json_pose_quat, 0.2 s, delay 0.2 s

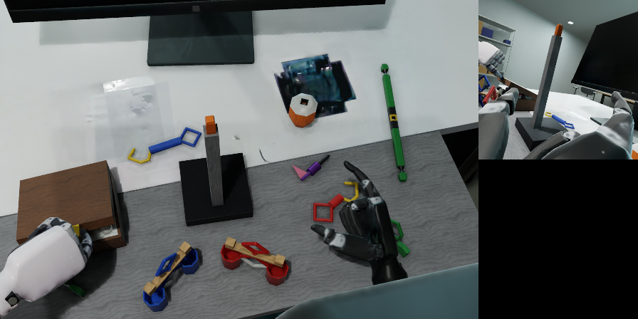R 396 -123 148, 49 79 37, 77 -59 24, 95, tips 3 63 175, 4 179 178, -7 91 119, -27 92 121, -46 95 119. L 432 289 109, 71 5 -71, 7 -100 -1, 43, tips 14 97 165, 16 163 170, 22 103 108, 41 105 108, 58 110 104. Camera 107 80 868, 47 -10 -88, -20 -98 0
{"right": {"position": [0.396, -0.123, 0.148], "rotation": [0.306, -0.451, -0.335, -0.768], "gripper": 0.095, "thumb": [0.003, 0.063, 0.175], "index": [0.004, 0.179, 0.178], "middle": [-0.007, 0.091, 0.119], "ring": [-0.027, 0.092, 0.121], "little": [-0.046, 0.095, 0.119]}, "left": {"position": [0.432, 0.289, 0.109], "rotation": [0.018, -0.923, -0.028, -0.383], "gripper": 0.043, "thumb": [0.014, 0.097, 0.165], "index": [0.016, 0.163, 0.170], "middle": [0.022, 0.103, 0.108], "ring": [0.041, 0.105, 0.108], "little": [0.058, 0.110, 0.104]}}

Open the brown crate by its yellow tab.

{"left": {"position": [0.474, 0.292, 0.165], "rotation": [0.018, -0.894, -0.028, -0.447], "gripper": 0.031}}
